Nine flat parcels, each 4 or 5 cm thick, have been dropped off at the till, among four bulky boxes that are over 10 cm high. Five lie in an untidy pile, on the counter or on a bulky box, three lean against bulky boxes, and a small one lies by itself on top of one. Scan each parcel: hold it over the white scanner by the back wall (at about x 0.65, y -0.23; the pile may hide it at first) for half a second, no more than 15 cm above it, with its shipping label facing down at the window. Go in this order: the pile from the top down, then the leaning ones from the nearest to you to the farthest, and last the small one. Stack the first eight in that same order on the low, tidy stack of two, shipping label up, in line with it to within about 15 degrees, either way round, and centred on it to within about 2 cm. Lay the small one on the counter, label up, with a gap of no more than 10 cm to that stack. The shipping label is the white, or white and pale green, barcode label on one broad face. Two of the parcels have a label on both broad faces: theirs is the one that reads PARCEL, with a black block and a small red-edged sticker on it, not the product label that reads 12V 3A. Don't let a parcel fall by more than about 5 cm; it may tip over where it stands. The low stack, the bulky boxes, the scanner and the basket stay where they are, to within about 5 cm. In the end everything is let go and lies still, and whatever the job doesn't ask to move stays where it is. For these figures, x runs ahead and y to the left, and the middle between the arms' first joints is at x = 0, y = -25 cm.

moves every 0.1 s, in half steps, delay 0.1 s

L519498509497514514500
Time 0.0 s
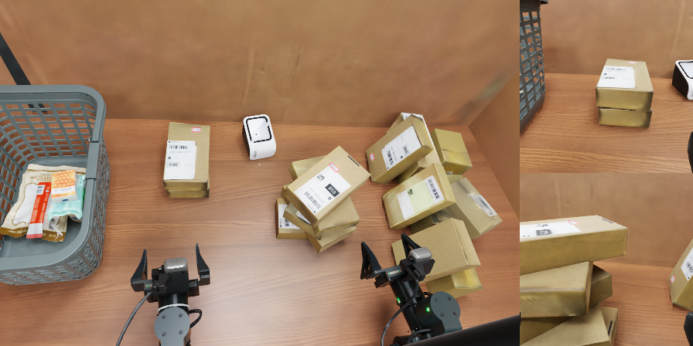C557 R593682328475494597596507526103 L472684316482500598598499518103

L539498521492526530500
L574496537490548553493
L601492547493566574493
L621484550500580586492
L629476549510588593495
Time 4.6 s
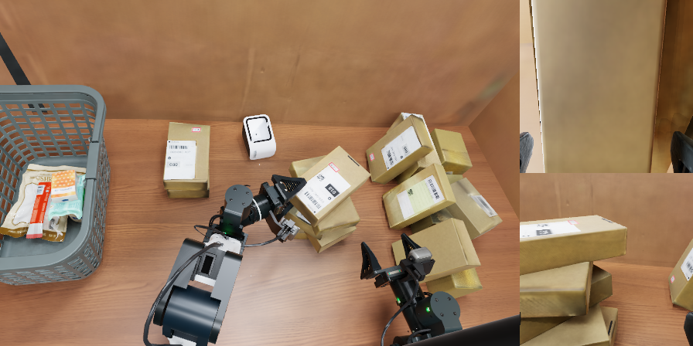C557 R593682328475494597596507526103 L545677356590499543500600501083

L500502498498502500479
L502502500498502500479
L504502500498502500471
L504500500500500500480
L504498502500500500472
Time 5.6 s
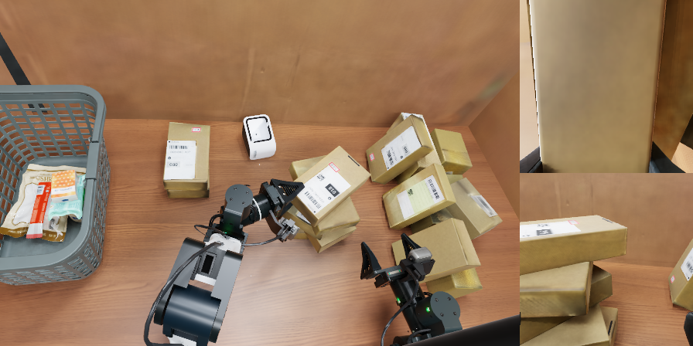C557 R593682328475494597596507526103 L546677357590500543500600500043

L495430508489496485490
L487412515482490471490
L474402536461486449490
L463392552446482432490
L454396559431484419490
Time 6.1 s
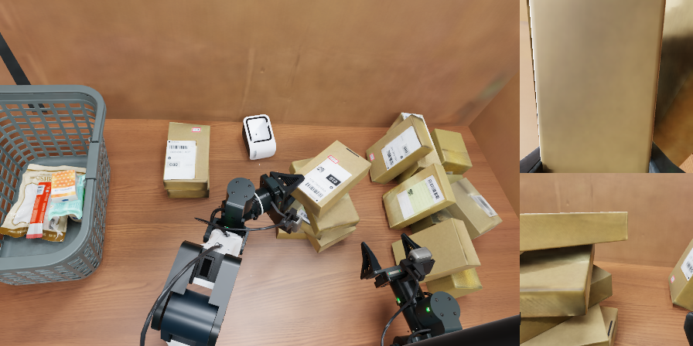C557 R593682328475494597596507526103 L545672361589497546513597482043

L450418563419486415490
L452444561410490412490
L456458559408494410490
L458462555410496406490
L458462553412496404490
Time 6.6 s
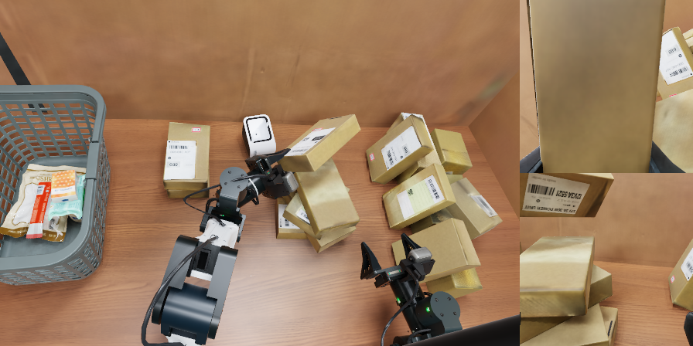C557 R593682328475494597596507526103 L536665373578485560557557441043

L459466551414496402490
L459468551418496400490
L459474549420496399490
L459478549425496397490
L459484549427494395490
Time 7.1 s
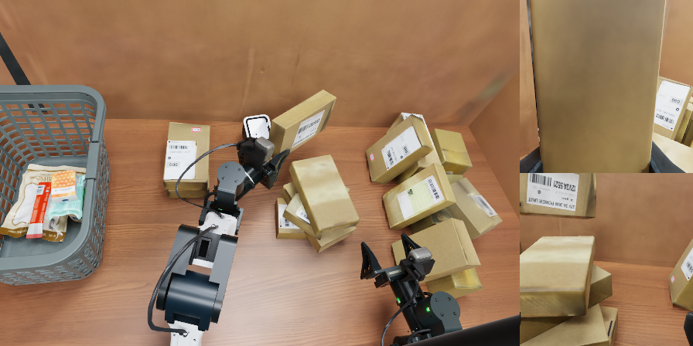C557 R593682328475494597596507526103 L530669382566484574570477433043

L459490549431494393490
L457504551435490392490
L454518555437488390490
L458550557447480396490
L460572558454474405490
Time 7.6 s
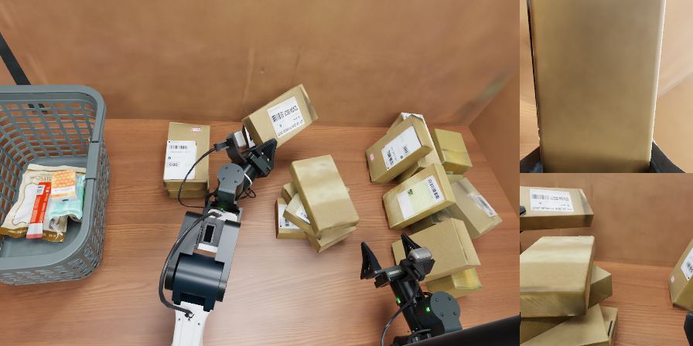C557 R593682328475494597596507526103 L526681390550487586537414465043

L471568550470472432490
L481548539485474455490
L492496524504482474490
L497460516513488487490
L497448510514494493490
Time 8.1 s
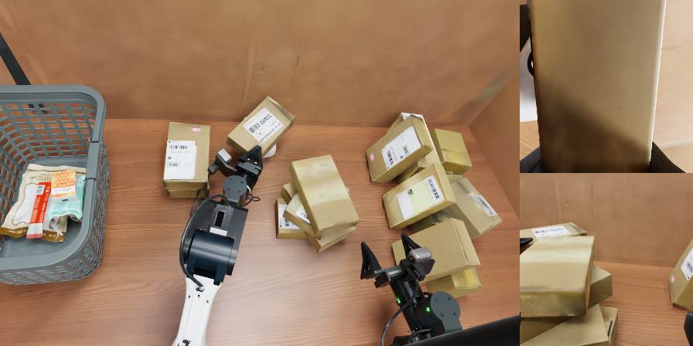C557 R593682328475494597596507526103 L522700396531494595508401491043

L497452508514496497490
L502456506514498499490
L502456504516498499490
L502460504512500501490
L504474502508500501490
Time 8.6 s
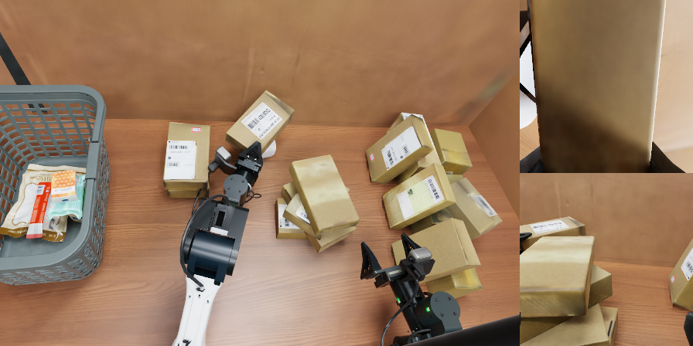C557 R593682328475494597596507526103 L521697398528490595505401488043

L504484500
L502488498
L502488498
L500490500
L500488500
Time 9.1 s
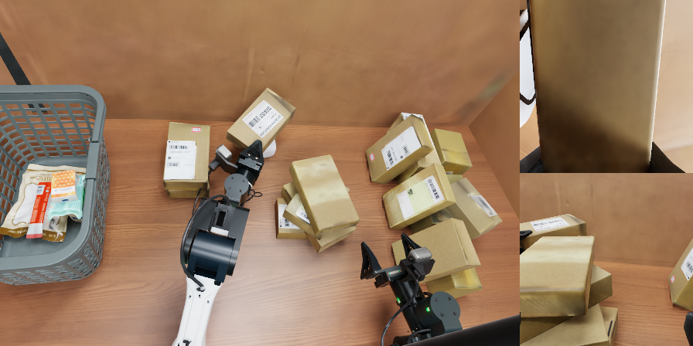C557 R593682328475494597596507526103 L522696398529488595505401486043

L500490500
L500490500
L500490500
L500492500
L500492500
L500492500
L500494498
L500494498
L500494498
L500496498
hold
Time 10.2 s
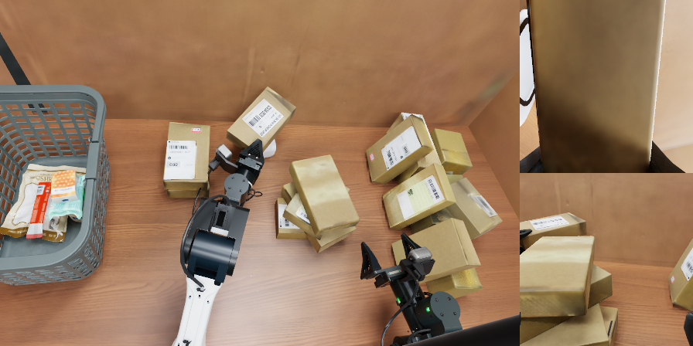C557 R593682328475494597596507526103 L522695398529487595506401485043

hold
hold
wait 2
L485488487507496518490
L471472476514492537490
L452462461524484566490
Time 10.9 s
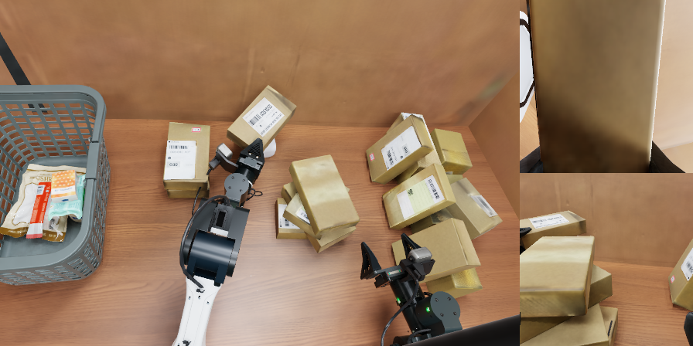C557 R593682328475494597596507526103 L522693397529486595509402483043

L437464454530478588490
L423480457531474608490
L424494461528472618490
L430506467526474624490
L438514472524476626490
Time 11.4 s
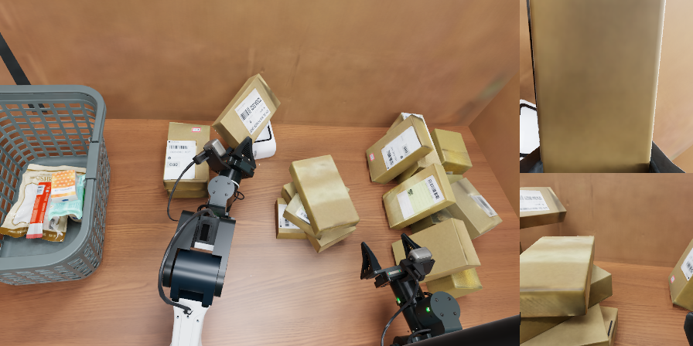C557 R593682328475494597596507526103 L508680390523480595561427469043

L439520476522478628490
L439522478522480630490
L439522480520480630490
L439524482520482630490
L439524482518484629490
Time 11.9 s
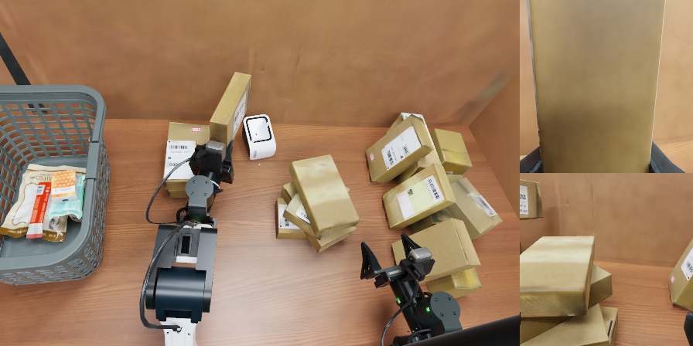C557 R593682328475494597596507526103 L494675386523481595597497476043

L437528484518484629490
L435528484514486629490
L435530484512486629490
L429530481507490631490
L427530479504492631490
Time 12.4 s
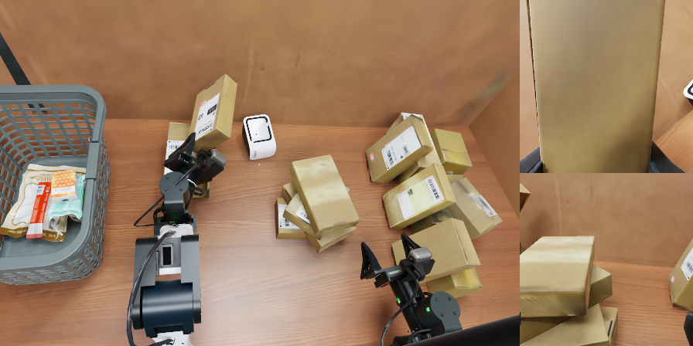C557 R593682328475494597596507526103 L480672383524488596571570491043

L427534479496498620490
L431534481493504612490
L451530489491508584490
L466518496492510560490
L486508501496510534490
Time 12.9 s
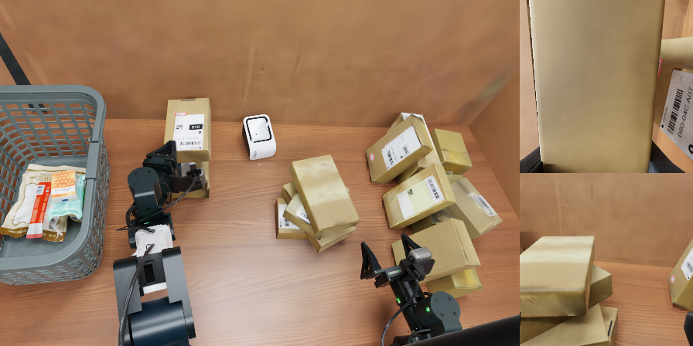C557 R593682328475494597596507526103 L467677380521512597512598486043

L494502502499508518490
L498502502500506506490
L496506502
L496508502
L496508502496504496490
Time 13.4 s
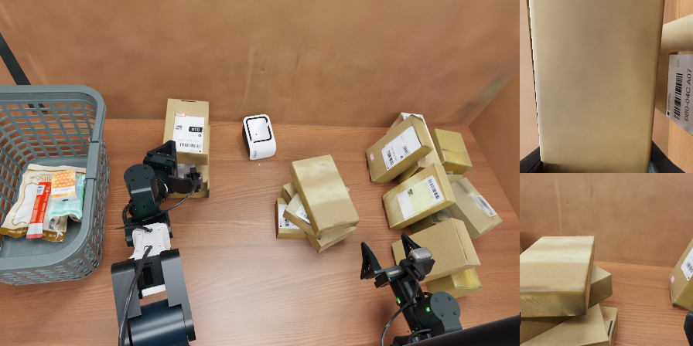C557 R593682328475494597596507526103 L467677379522514596499599486043

L496508502
L498510502
L500510502
L500512502
L500512502
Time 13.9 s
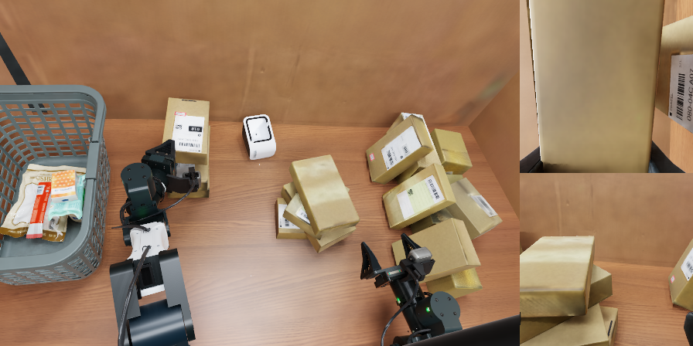C557 R593682328475494597596507526103 L466676380524514596499599486043

L498512502
L498512502
R514478507492502493500 L496532502
R527456516485504487500 L494550500498502498490
R546412529477502482500 L492564497496504500490
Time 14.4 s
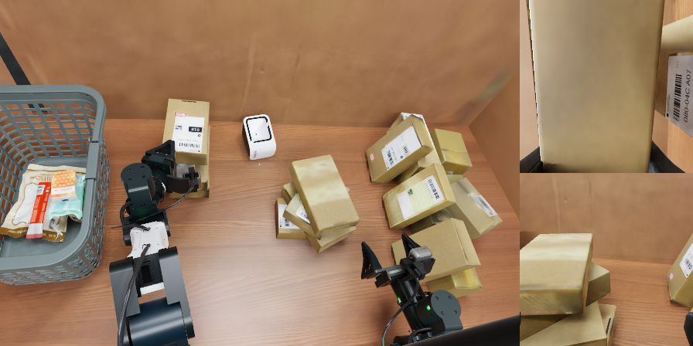C557 R594682328477499597597507523103 L466677380524514596500599486043

R554376538473498478500 L495574492494506498490
R555362544473490484500 L501568490494506500490
R549360545477482488500 L507562486492504499490
R534386536484478493500 L509548485492504499514
R520408529492476493500 L509536485
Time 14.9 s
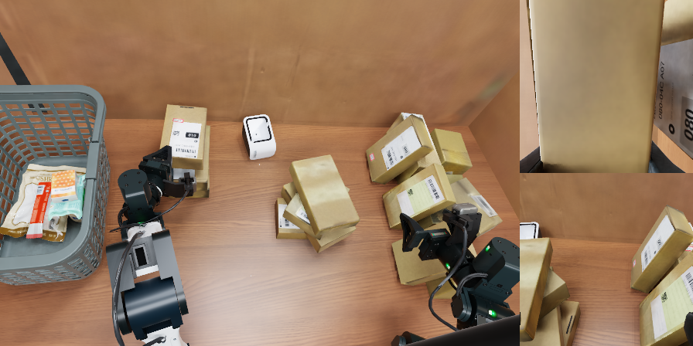C557 R610660337484527595599506515103 L464685381526514596501599486043

R501442514500480494500 L509532485496502502505
R494462506506486494500 L507538484494500500493
R490482499504490496500 L507542486486500499504
R492484497504494498500 L507546488476500498505
R496484498504496498500 L507540492466500500512
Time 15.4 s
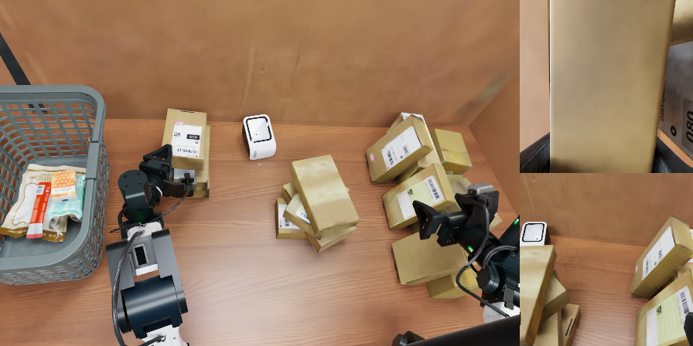C557 R612653340477531592597506522103 L464687381527515595501599484054

R498484498504496498500 L504512500466500504509
R498486500 L502482506471500508511
R498492500 L502486504471500508506
L500488504477500511500
L502490502483500511500
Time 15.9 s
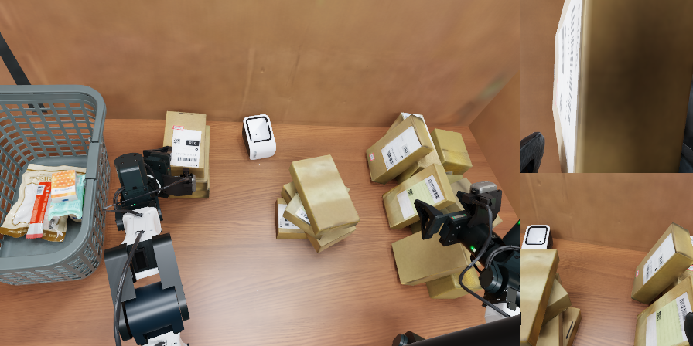C557 R612651339476529593597504524103 L463692382529540587506590456069

L504488502493500512500
L506490500499500510500
L509494481501500508500
L511496461499502508500
L512498441500502506500
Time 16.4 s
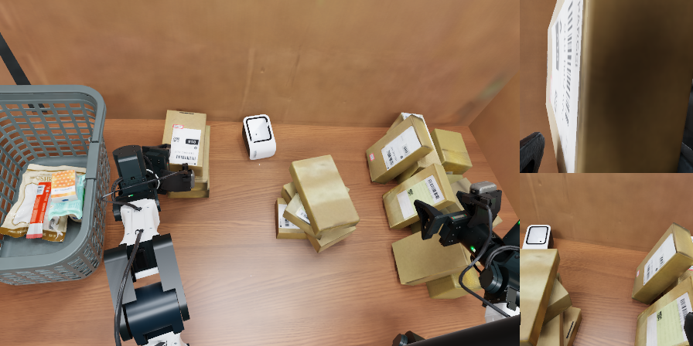C557 R612651339475529593597504524103 L463691382528545585504587452069

L515502431500502506500
L513510427
L513510427
L535494424492502499500
L559482420486500495500
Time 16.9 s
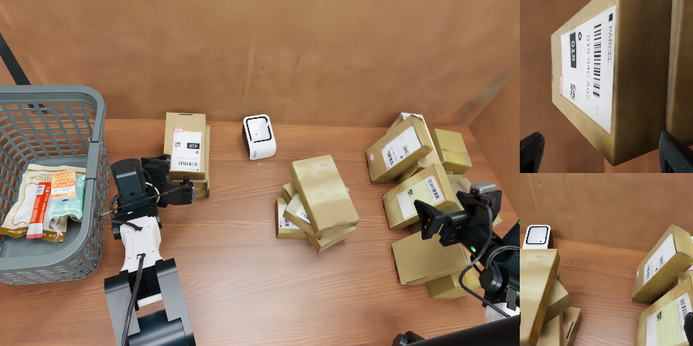C557 R612651339476529593597504524103 L464688372527545585504588452069

L598476416479498491506
L626478418475496488506
L637488423469494490506
L631498428466490494500
L624500438468488500505
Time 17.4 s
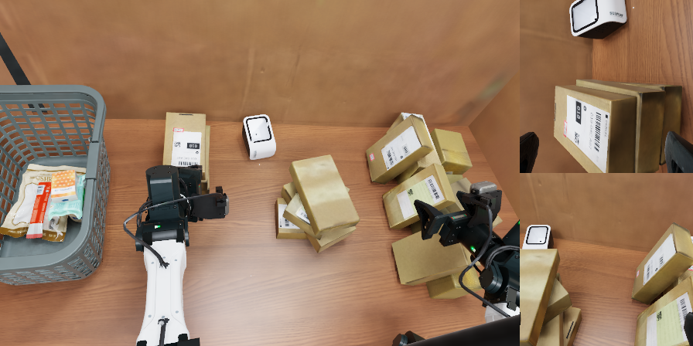C557 R612651339476529593597504524103 L488678357534554577507580441077

L620486448474486504500
L617474454480486507505
L617472454482486507500
L615476453483486509505
L617482458483486509500
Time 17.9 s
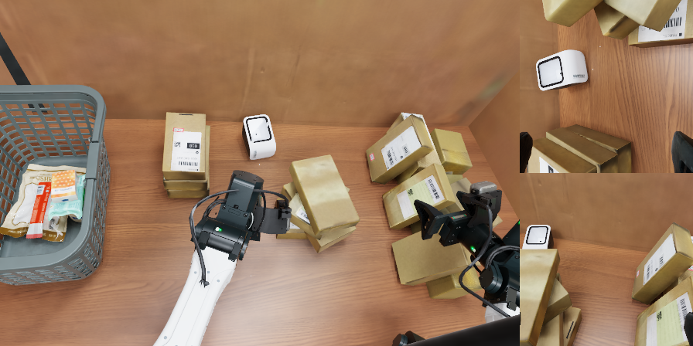C557 R612651339476529593597504524103 L520672345536568564503568427085

L619494460483486511505
L619498462487484511500
L623500464495482512505
L624504466501480514500
L619530484523474522500
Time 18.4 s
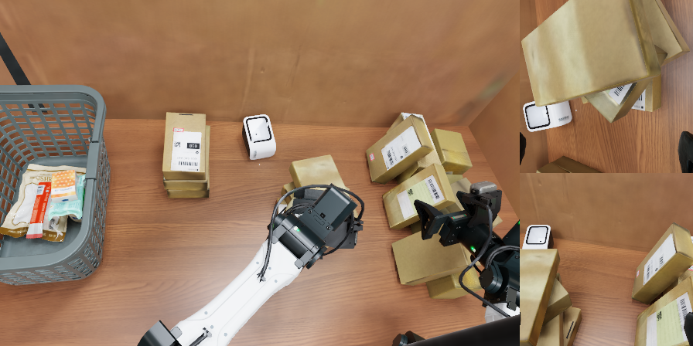C557 R612651339476529593597504524103 L551667335534575557500560420093

L614552499542468527500
L577580523564460534500
L541592543578456537500
L491580540570456535500
L460576525554460538500
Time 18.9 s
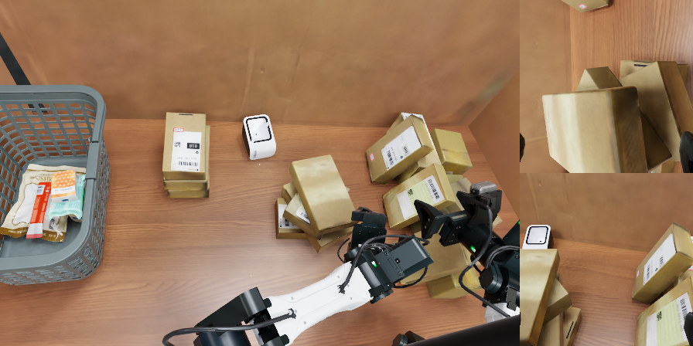C557 R612651339476529593597504524103 L579677335522555581507582443094

L453548511534472532500
L460528501520482529500
L468524492510490525500
L477526490505494522500
L479530489503496520500
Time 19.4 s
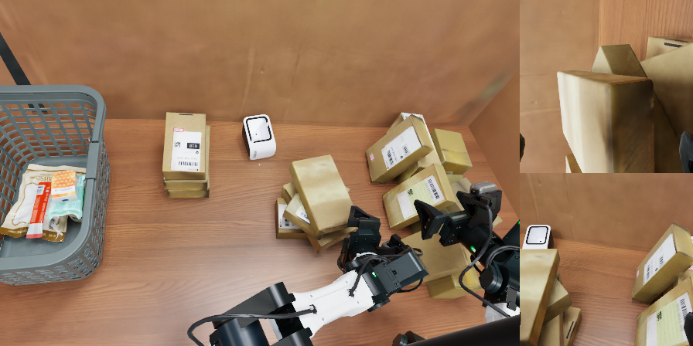C557 R612651339476529593597504524103 L576680339506541591508591459094

L483532489503498520500
L485530489501500518500
L488520495501500512500
L494508498
hold
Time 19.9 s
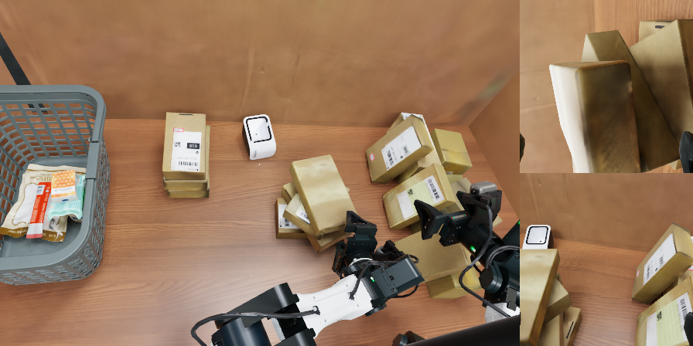C557 R612651339476529593597504524103 L574684337502540591500591460094

hold
hold
hold
L501504516
L500510532
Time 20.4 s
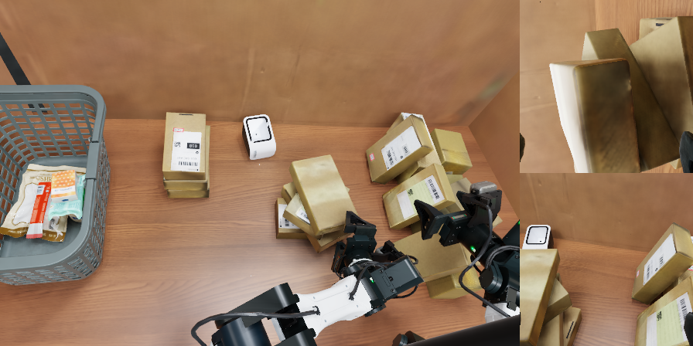C557 R612651339476529593597504524103 L574684337502540592500592460094

L497518544
L490526553496500506500
L490528553494502506500
L497524550494504504500
L502514534494506502500
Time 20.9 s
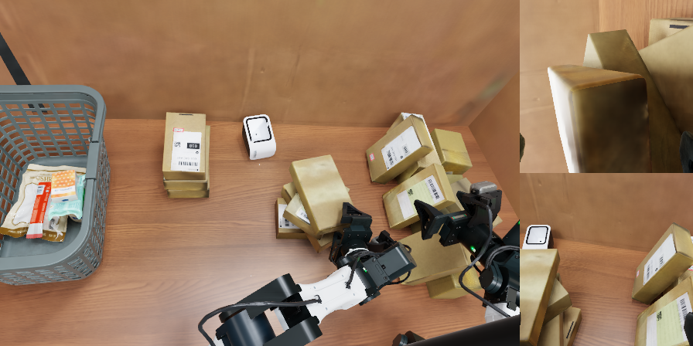C557 R612651339476529593597504524103 L573687345500538592501592462094

L503506520496506500500
L507500510
L503500508
L501502508
L501502508
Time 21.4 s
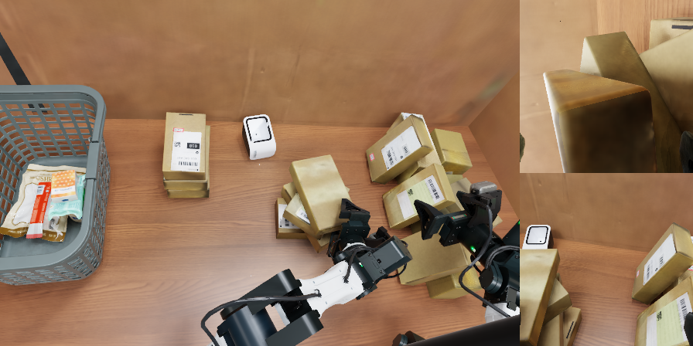C557 R612651339476529593597504524103 L573688348501539592499592461094

L501502508
L502500506
hold
hold
hold
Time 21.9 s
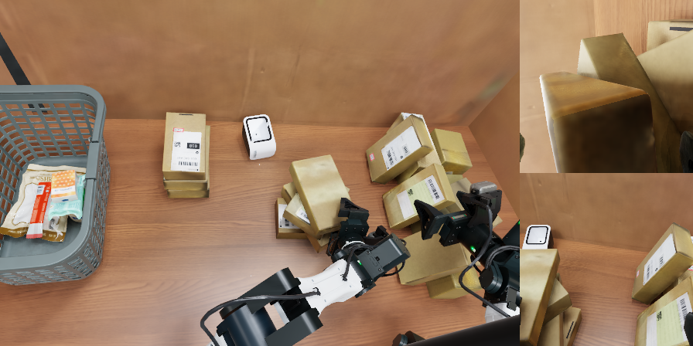C557 R612651339476529593597504524103 L573689348503540591499591460094

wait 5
L502496500
L502496500
L500488500504498500491
L500480500510498501491
L500468498518498501477
L496462496522498503481
L487466489521498509474
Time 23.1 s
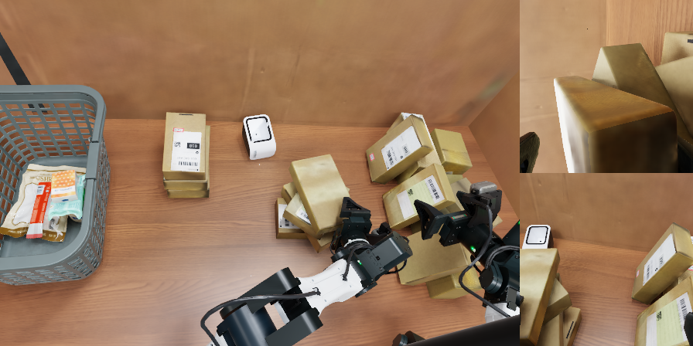C557 R612651339476529593597504524103 L575685350504534594504594466071

L481466485521496515483
L481466481519496515484
L483466481517496513492
L483476483509498513492
L483482485505498510500
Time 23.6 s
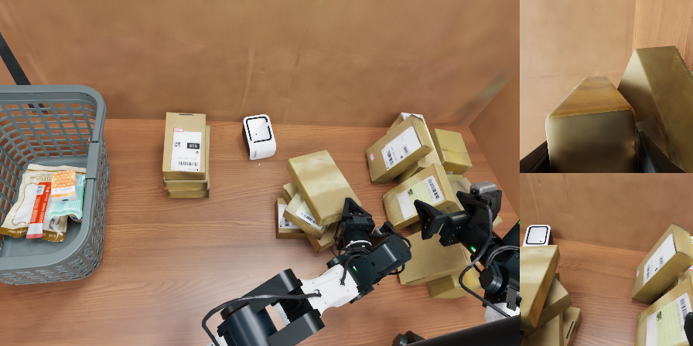C557 R612651339476529593597504524103 L575680350503522597503597478042

L485484485504498506479
L485486487502498504480
L485486487502498502460
L485484487502498502460
L487460487502498502460
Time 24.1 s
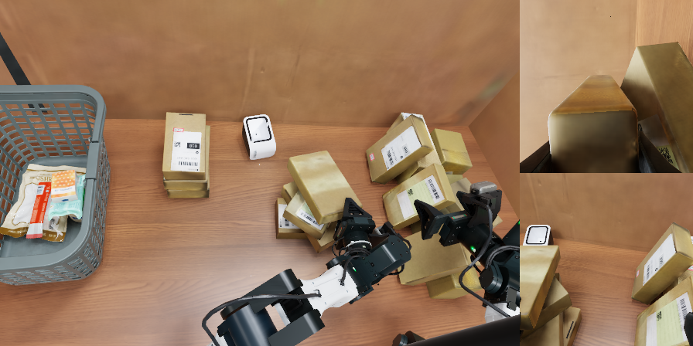C557 R612651339476529593597504524103 L575680350503521598500598479040

L487436487
L485426489506500502490
L488420495512500499490
L482418499520502497490
L472424500524502500490
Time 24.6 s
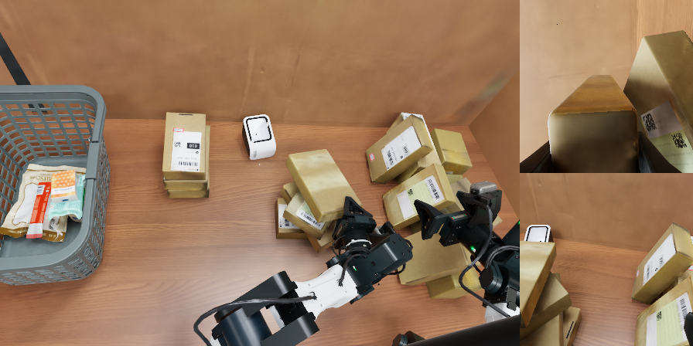C557 R612651339476529593597504524103 L574676350503521598496598479040

L460438497524502504490
L454450503522502505490
L449454507522502499490
L451452509523504491490
L451452511525510488490
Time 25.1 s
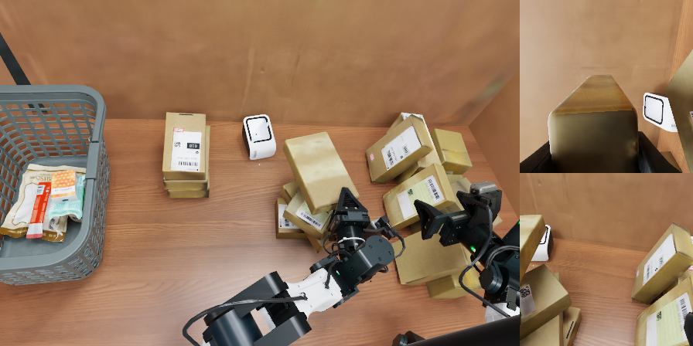C557 R612651339476529593597504524103 L567667351504503600503600497040

L451454515527516486490
L436464534529528490490
L425474551528540496490
L421488569522552505490
L431496574515564511490
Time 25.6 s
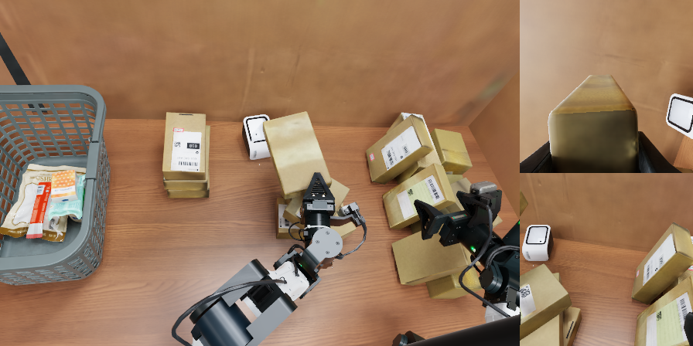C557 R612651339476529593597504524103 L549666360509487599513598512040

L445504571507574509490
L458508565504580502490
L470532566500582504490
L479560575495582508490
L497576578507566520490
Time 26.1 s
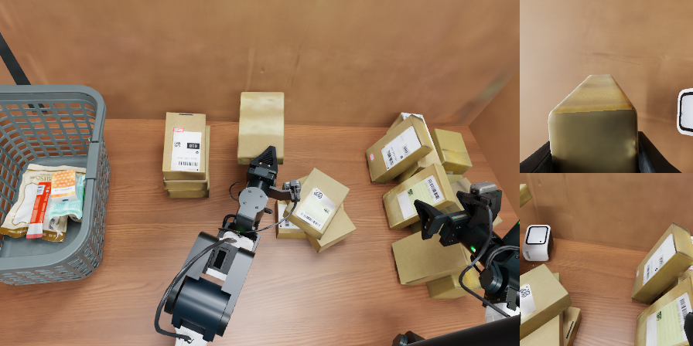C557 R612651339476529593597504524103 L526673381538489592510599508040

L505574574520552531490
L521558553526536532490
L528542538526524530490
L523506518521516519490
L515482509517510511490
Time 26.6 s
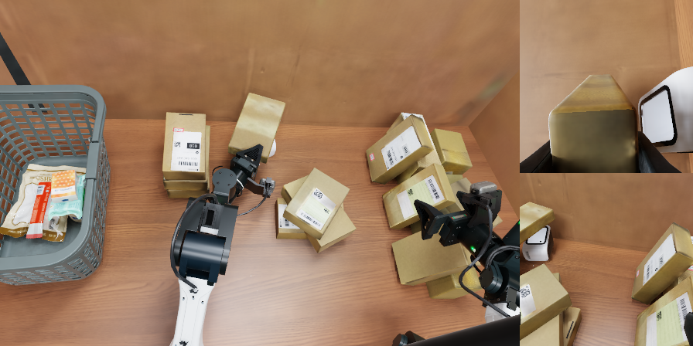C557 R612651339476529593597504524103 L523693395558494581498600509040

L510470503516508505490
L508470503514506503490
L506474502512506501490
L506476504510504501490
L504482502508504501490
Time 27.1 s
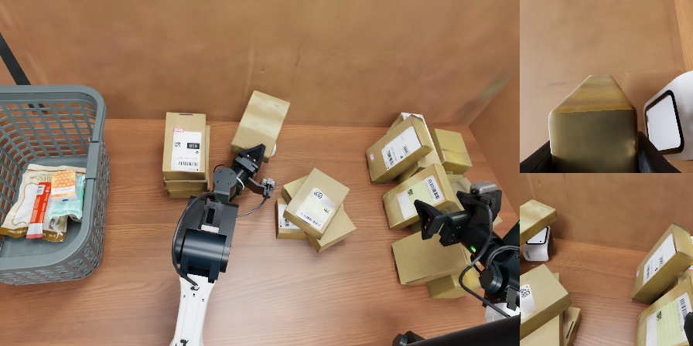C557 R612651339476529593597504524103 L524692395560492579495599514040

L502492500
hold
hold
hold
hold
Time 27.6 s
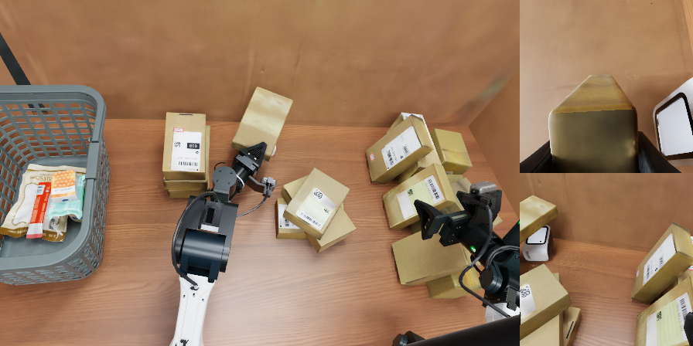C557 R612651339476529593597504524103 L525690395562490578495599516040

L495480488489498483490
L492460473480498469490
L483426451468494440490
L478388434461490417490
L470366442459482397490
L465368452457478387490
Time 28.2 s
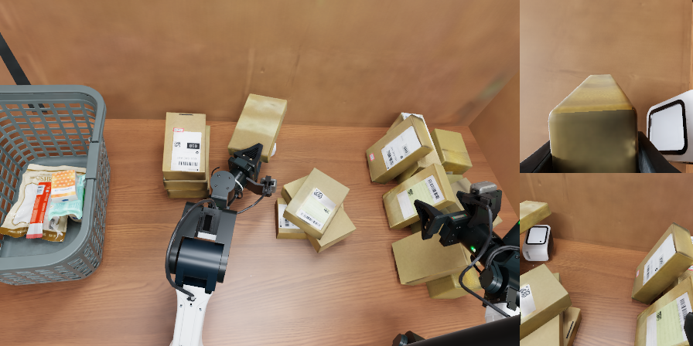C557 R612651339476529593597504524103 L521683390556487582520598501040

L456402463454478383490
L446430470454480379490
L435450476458480377490
L433460478460482373490
L431468477464484371490
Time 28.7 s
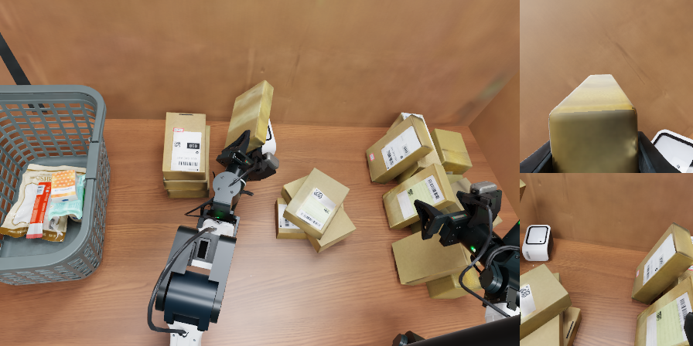C557 R612651339476529593597504524103 L512666385533478592578561487040

L427470475468486372490
L422476473474486370490
L416480472478484370490
L404486474483482369490
L402490474487480369490
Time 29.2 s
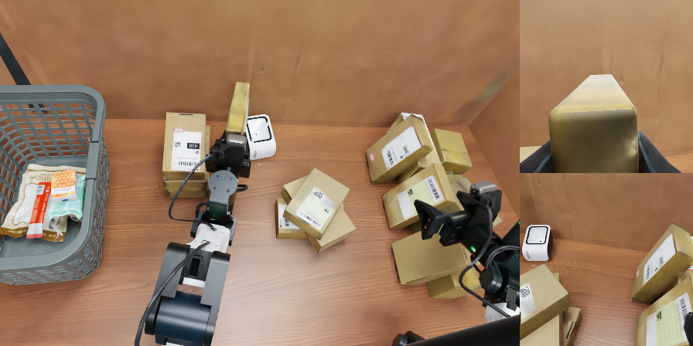C557 R612651339476529593597504524103 L500665384508483598599489490040

L402494472493480367490
L404496470497478367490
L404500470501476368490
L402502470502474370490
L404506470504468374490
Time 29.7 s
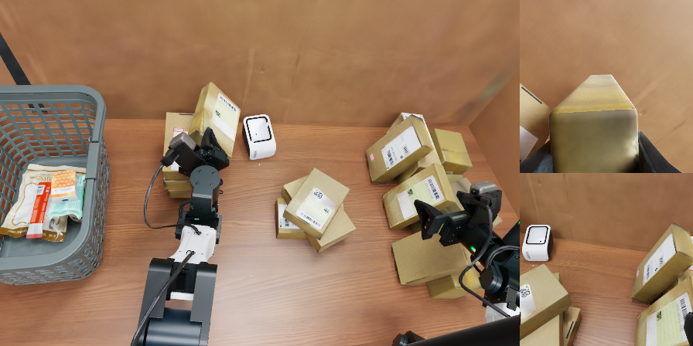C557 R612651339476529593597504524103 L482668382484495599564423507040

L404508470506462380490
L426500473508464406490
L443486480511466431490
L467468486513476457490
L481458487516484475490
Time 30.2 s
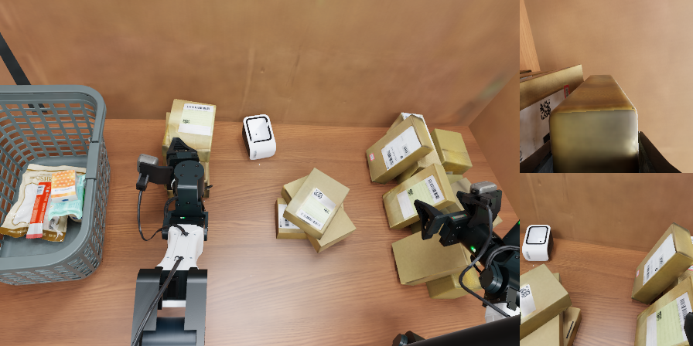C557 R612651339476529593597504524103 L469678378466517592509403522040

L487456487515490487490
L489458487513492491490
L491458489510494493490
L493458490510494495490
L495464492510494497490
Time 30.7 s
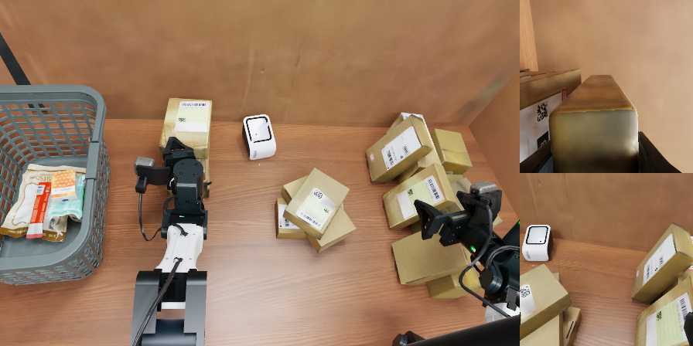C557 R612651339476529593597504524103 L468676378464517592501402519040

L494480496506496498490
L498496498
hold
hold
hold
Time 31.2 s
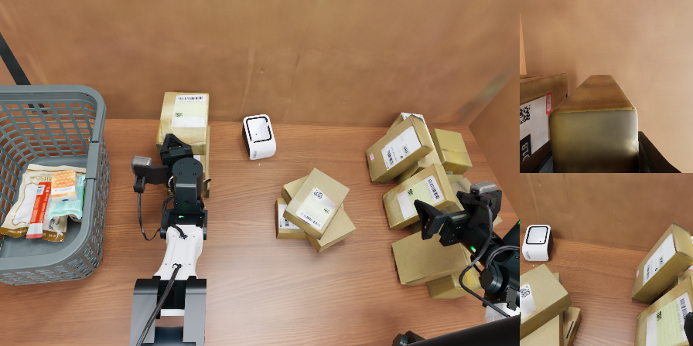C557 R612651339476529593597504524103 L467672377462514591500401515040

L500522502
L498544502
L498572502496504500490
L496614502484506501490
L498628500478504501490
L504612498478506501490
